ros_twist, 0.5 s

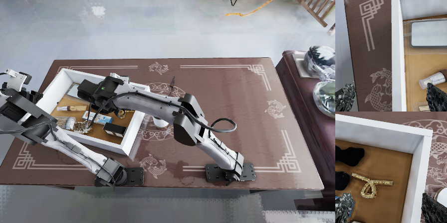R 288 196 160, 62 -3 -79, -11 -99 -5, 80. L 355 628 151, 67 -5 -74, -31 -93 -21, 80. Camera -119 13 746, 50 1 -87, -4 -100 -3

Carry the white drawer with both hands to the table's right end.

right_twist: {linear: {x: -0.011, y: -0.023, z: -0.120}, angular: {x: -0.03, y: 0.01, z: -0.08}}
right_gripper: {position: 0.075}
left_twist: {linear: {x: 0.002, y: 0.001, z: -0.078}, angular: {x: -0.27, y: 0.10, z: 0.01}}
left_gripper: {position: 0.078}
